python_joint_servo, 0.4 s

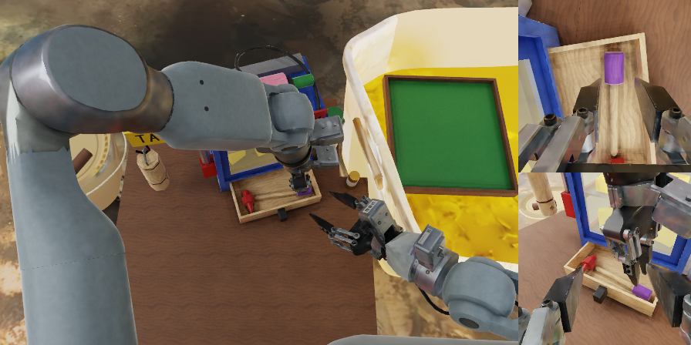R joints -23 19 -54 130 55 -4 14, 378 -30 171, 58 69 -42, 76 -64 -1, 56. L joints 135 78 -69 -90 -91 32 17, 461 1 67, 3 -18 -98, -99 -17 0, 28. Camera 94 79 969, 40 1 -92, 4 -100 0
right.servo_j([-0.395, 0.328, -0.949, 2.270, 0.951, -0.062, 0.249])
right.gripper.move(0.056)
left.servo_j([2.352, 1.355, -1.203, -1.568, -1.586, 0.561, 0.294])
left.gripper.move(0.028)

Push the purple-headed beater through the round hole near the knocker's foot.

right.gripper.move(0.058)
left.servo_j([2.345, 1.382, -1.184, -1.550, -1.602, 0.552, 0.307])
